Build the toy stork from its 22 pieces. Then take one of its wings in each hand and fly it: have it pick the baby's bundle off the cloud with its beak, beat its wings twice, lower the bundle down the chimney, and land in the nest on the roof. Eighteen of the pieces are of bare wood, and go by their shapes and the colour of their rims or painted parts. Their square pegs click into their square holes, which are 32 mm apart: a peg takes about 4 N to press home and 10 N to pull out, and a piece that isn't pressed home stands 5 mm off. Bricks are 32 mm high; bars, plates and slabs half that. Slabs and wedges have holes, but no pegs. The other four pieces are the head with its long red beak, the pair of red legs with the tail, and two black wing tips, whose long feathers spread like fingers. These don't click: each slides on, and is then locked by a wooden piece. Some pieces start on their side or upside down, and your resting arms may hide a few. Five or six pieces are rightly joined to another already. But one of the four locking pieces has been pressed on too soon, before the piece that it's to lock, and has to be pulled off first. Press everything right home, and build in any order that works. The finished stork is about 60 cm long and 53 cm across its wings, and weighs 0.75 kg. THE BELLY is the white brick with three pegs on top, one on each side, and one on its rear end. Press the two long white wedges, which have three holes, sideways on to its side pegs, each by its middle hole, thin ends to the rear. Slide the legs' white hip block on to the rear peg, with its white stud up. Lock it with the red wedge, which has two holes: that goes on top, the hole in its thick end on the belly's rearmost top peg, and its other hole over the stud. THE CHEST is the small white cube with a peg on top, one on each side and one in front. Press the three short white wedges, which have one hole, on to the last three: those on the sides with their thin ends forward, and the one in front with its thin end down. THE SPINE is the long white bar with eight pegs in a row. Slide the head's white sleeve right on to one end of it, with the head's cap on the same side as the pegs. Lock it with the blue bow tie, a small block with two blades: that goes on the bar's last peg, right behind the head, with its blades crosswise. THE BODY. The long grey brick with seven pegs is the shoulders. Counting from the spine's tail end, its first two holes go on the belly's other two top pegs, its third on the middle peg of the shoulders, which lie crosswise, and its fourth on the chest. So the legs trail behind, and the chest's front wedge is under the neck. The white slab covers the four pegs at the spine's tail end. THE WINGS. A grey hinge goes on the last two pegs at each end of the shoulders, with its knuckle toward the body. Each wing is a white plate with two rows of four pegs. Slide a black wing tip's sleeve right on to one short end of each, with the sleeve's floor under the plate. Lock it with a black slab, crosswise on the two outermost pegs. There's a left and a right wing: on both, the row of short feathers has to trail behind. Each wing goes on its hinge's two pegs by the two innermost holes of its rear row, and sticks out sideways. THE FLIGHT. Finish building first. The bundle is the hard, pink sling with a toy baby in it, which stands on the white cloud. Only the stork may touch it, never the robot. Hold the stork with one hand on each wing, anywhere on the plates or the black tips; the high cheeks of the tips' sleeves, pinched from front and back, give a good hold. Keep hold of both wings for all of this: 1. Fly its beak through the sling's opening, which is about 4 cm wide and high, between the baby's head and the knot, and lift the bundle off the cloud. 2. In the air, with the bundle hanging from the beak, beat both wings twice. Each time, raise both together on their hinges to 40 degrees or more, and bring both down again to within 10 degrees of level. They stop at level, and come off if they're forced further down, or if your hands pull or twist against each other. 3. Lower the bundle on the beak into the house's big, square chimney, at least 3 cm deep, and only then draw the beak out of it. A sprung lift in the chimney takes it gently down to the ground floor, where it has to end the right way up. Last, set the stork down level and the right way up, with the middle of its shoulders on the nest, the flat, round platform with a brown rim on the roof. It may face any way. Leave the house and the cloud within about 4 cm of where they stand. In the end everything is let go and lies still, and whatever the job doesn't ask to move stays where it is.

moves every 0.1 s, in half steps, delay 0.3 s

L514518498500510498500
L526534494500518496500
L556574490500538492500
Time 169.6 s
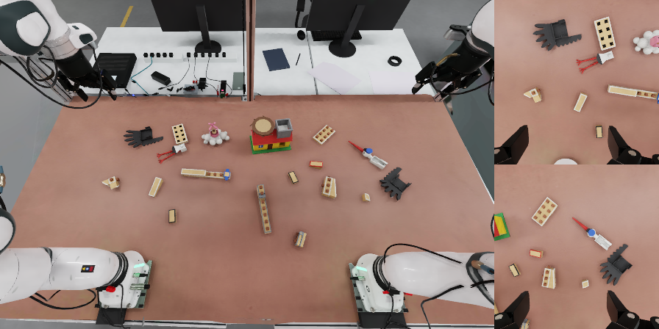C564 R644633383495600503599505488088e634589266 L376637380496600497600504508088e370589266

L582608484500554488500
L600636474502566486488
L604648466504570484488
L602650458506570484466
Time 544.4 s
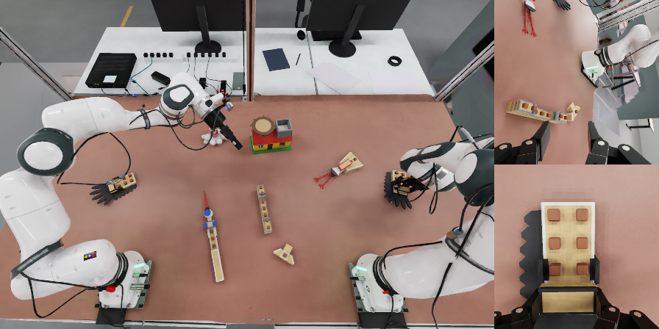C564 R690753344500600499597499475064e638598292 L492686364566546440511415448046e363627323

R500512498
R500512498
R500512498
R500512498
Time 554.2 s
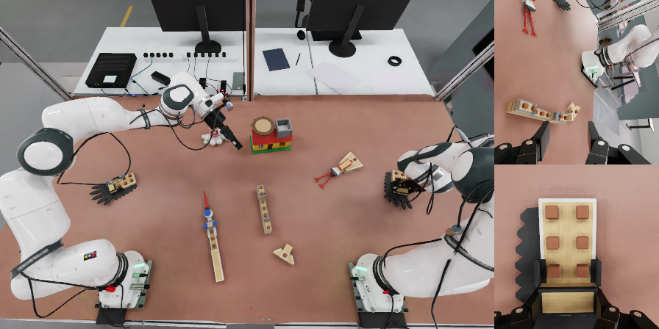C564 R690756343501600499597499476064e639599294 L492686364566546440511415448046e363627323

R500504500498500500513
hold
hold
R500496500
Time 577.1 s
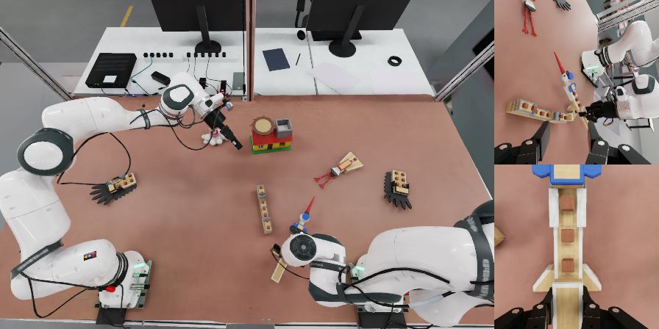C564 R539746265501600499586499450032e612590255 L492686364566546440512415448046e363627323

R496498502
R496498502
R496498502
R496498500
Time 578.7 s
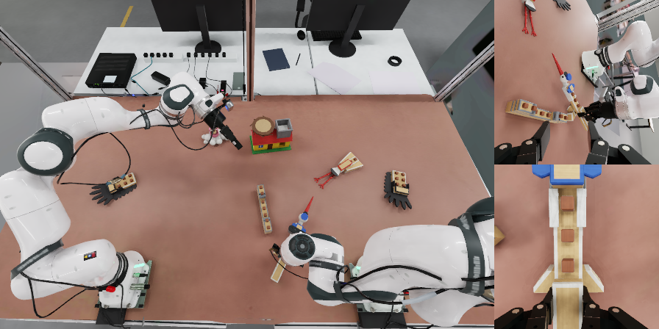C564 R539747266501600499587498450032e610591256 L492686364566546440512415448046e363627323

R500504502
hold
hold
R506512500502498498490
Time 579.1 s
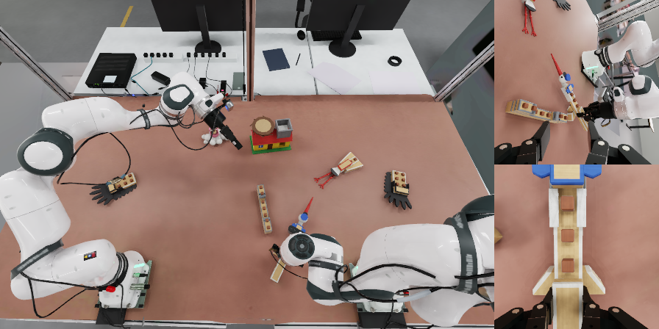C564 R539748265501600498587498450032e609591257 L492686364566546440512415448046e363627323

R510524498500498496490
R510524498
R514530496500500494490
R518532496500498494490
R518528496500500494490
R518528496500500494490
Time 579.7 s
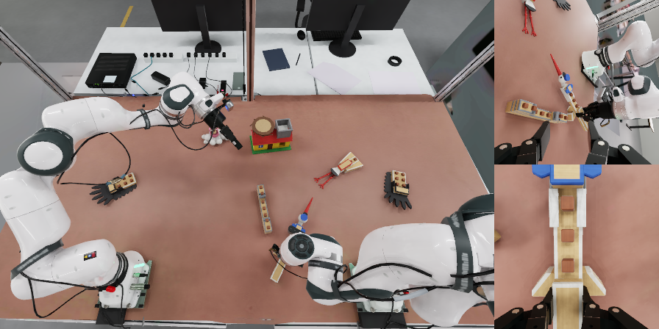C564 R539749265501600498587498450032e608591257 L492686364566546440512415448046e363627323

R518528496500500494490
R518528496500500494490
R518528496500500494490
R510516498502500496490
R500504502502500498490
R500504502
R500504502
R502504502
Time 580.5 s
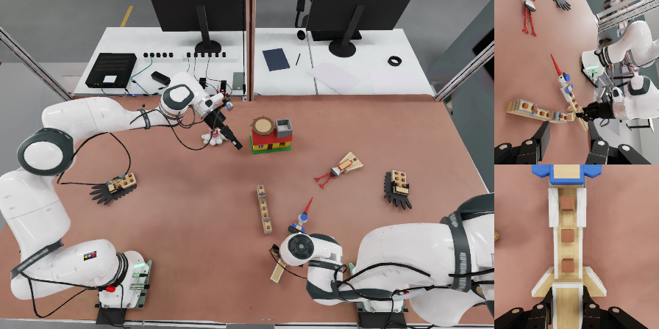C564 R539750265501600498587498451032e608591257 L492686364566546440512415448046e363627323

R500504502
R502504502
R502504502
R502504502
R502504502
R502504500
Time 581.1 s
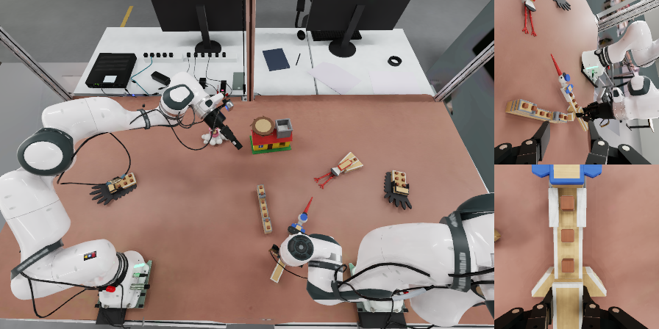C564 R539750265501600499587498451032e608591257 L492686364566546440512415448046e363627323

R504504500
R504504500
R504504500
R504504500
R502488500
R500474502
R498440508500502500490
R496408514500506502490
R492376546502522502490
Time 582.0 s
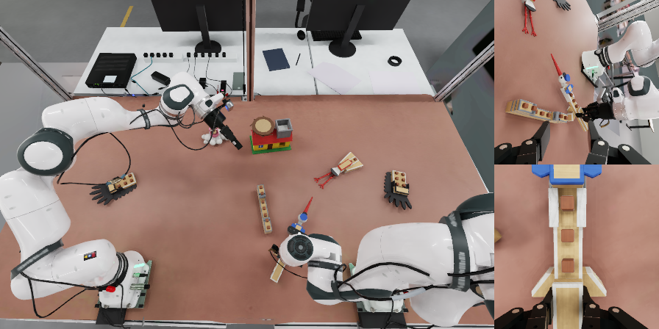C564 R538750266502600499587498450032e608591257 L492686364566546440512415448046e363627323

R490356574502536504490
R484364614500556506490
R480382638498570506490
R476422652498580506490
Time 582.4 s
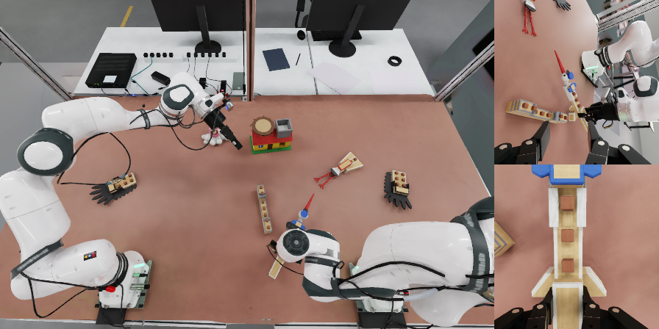C564 R537742270504600500584497446032e612590256 L492686364566546440512415448046e363627323

R470456656496584504490
R464500648496582502490
R458536644494578502490
R458568614494562500490
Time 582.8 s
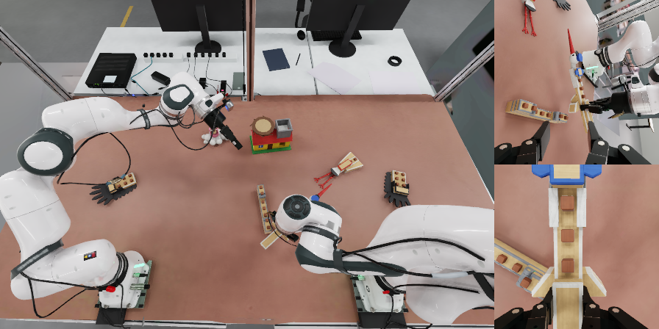C564 R534727294502600501560500420032e619589257 L492686364566546440512415448046e363627323

R456586588496548500490
R456584546498530502490
R458572514498516502490
R464546494500506504490
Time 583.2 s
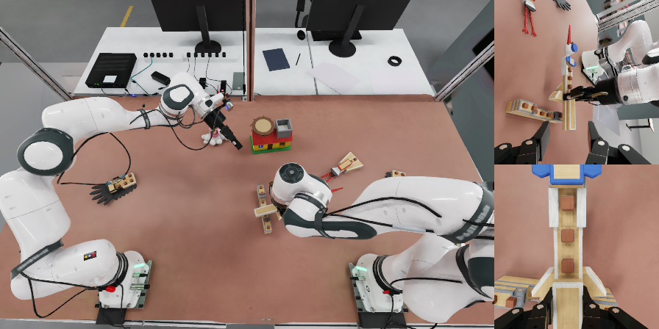C564 R532732317502600499525499403032e610592267 L492686364566546440512415448046e363627323

R470522488
R474498486
R478484484
R482480482
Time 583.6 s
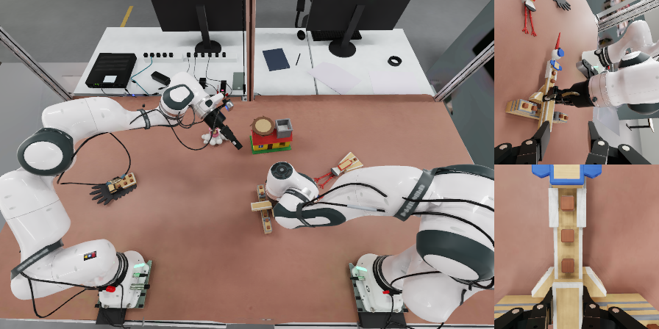C564 R529745322503600498515497401032e599598276 L492686364566546440512415448046e363627323

R482480482
R482480482
R482480482
R484480482
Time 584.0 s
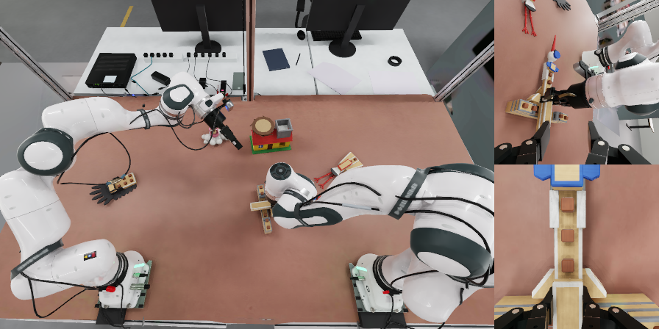C564 R528747323503600498515497401032e598599277 L492686364566546440512415448046e363627323

R490482486
R498484492
R504488496
R508494496
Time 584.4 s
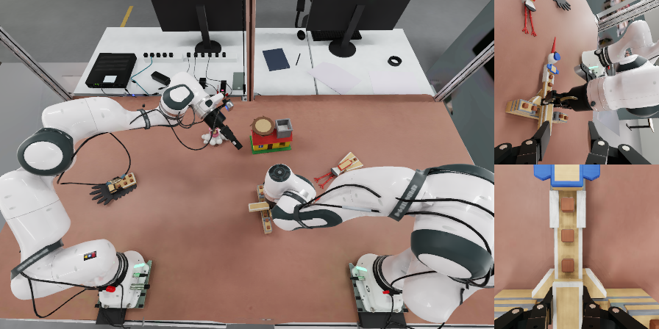C564 R526747321502600498516498401032e597599276 L492686364566546440512415448046e363627323

R510498496
R510500496
R508502496
R504502498
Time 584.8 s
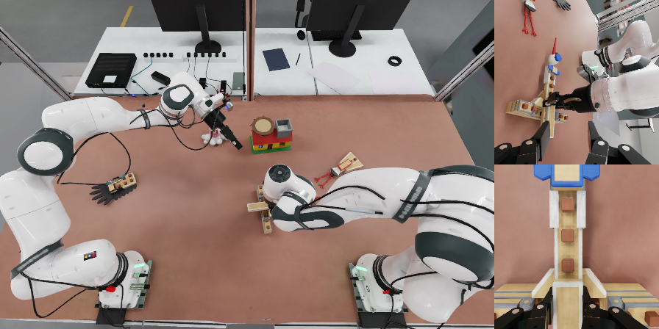C564 R525745321500600499516499401032e598599275 L492686364566546440512415448046e363627323

hold
hold
hold
hold
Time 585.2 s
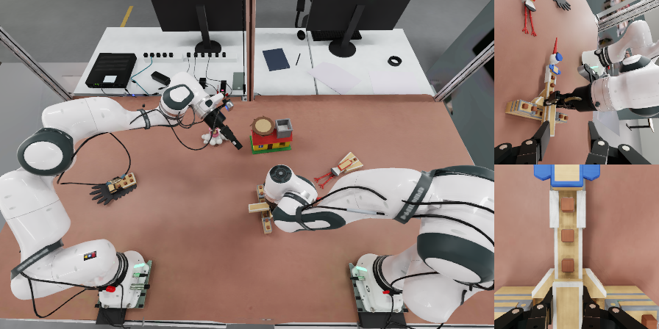C564 R526745320501600499516499401032e599598275 L492686364566546440512415448046e363627323

hold
hold
hold
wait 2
R492504500502498494490
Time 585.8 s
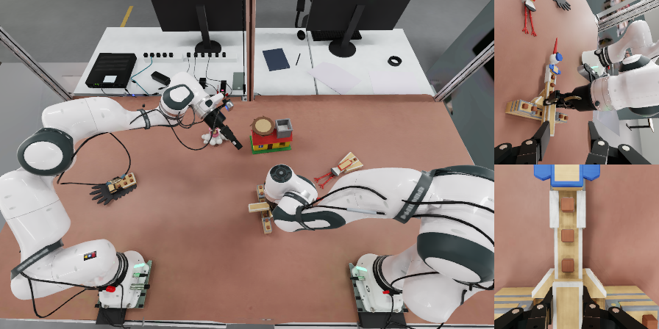C564 R526745320501600499515498401032e599598275 L492686364566546440512415448046e363627323

R488506500504498490490
R486506500504498488490
R486508502504498490490
R490510508504498492490
R496514514506498492490
R496516516506498494490
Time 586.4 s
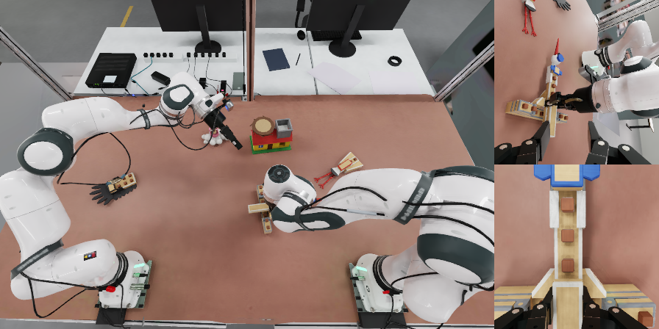C564 R525744319502600498515497401032e599598275 L492686364566546440512415448046e363627323

R496518516506498494490
R496518512504498494490
R496514510
R498510508
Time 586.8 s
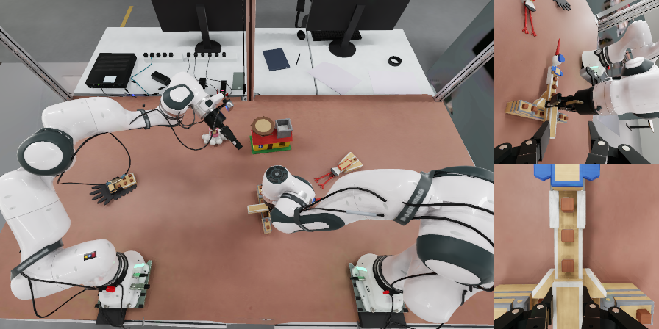C564 R525744319504600498515498401032e598598275 L492686364566546440512415448046e363627323

R500504506
R500502506
hold
hold
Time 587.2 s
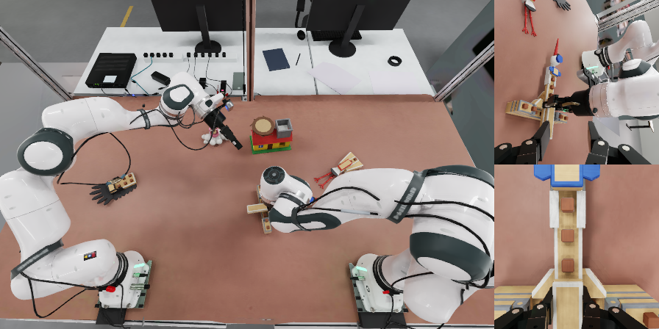C564 R524746320505600499516498401032e596600276 L492686364566546440512415448046e363627323

hold
hold
hold
hold
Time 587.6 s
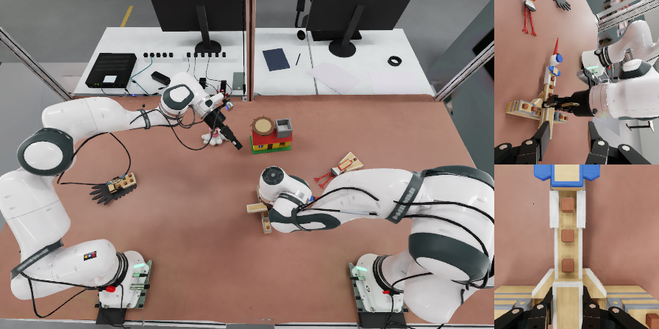C564 R524746320506600500516499401032e596600276 L492686364566546440512415448046e363627323

hold
hold
R500502500
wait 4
R500502500
hold
R500504500
R500504500
R498506500
R498508502
R498512502
R498512502
R498512500
R500512500
R500510500
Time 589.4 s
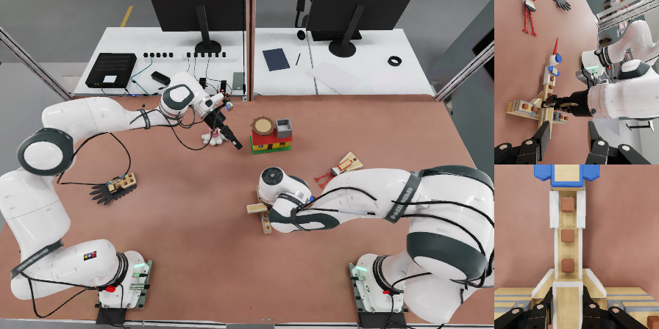C564 R524747320506600500516499401032e595600276 L492686364566546440512415448046e363627323

R500506502
R500504502
hold
hold
